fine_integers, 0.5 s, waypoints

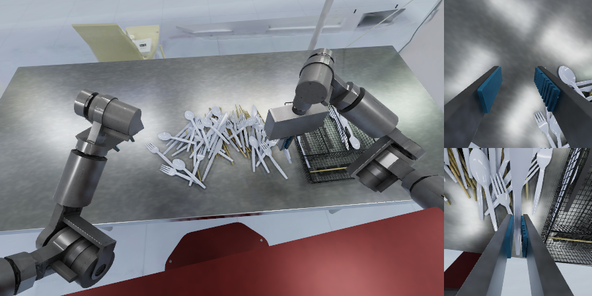R 358 -271 87, -2 0 -100, 3 -100 0, 9. L 469 219 93, 34 17 -93, 47 -88 1, 44. Base. Head -11 60. Camera 60 -17 657, 50 -10 -86, -21 -98 -1
35789,-27135,8725,-31384,-515,239,912,46858,21927,9347,-29132,-7322,-5772,4377,0,0,0,-1998,10480

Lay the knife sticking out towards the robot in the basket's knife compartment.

39683,-38636,7090,-31394,1032,231,0,47346,15143,6562,-28864,-10011,-3016,3675,1,0,-29,-1979,10471
